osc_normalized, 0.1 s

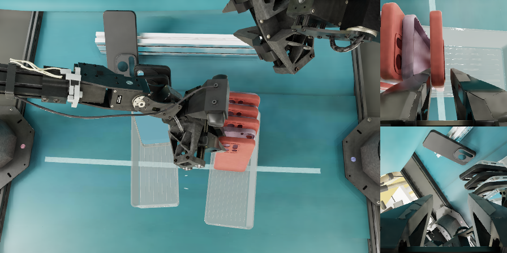R 129 -83 364, 46 48 -75, -56 -50 -66, 34. L -2 -73 145, -20 -68 -71, -98 9 19, 16. Camera -158 -31 790, 28 3 -96, 4 -100 -2

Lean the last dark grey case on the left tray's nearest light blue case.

[0.000, 0.002, 0.002, 0.000, 0.000, -0.006, 0.02, 0.012, 0.038, 0.037, 0.000, 0.000, 0.000, 0.55]
